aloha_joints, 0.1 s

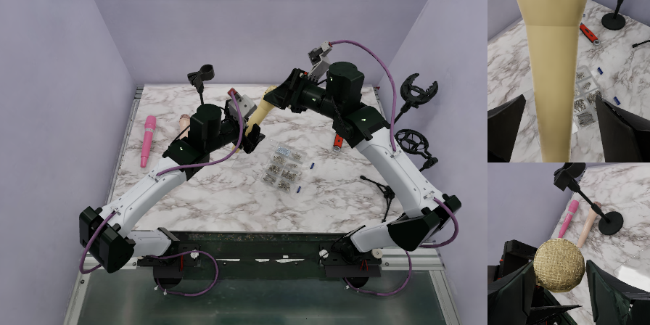R joints 31 81 92 -23 -16 37, 333 -26 405, 67 72 -20, 47 -62 -63, 50. L joints -38 71 67 -8 13 4, 300 24 312, 61 -76 -21, -78 -62 -4, 74. Camera -186 60 936, 51 -1 -86, 0 -100 1
[-0.671, 1.243, 1.162, -0.134, 0.224, 0.077, 0.85, 0.536, 1.422, 1.614, -0.404, -0.279, 0.647, 0.58]

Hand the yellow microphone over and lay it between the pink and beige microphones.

[-0.679, 1.248, 1.199, -0.100, 0.206, 0.083, 0.85, 0.536, 1.422, 1.614, -0.404, -0.279, 0.647, 0.12]
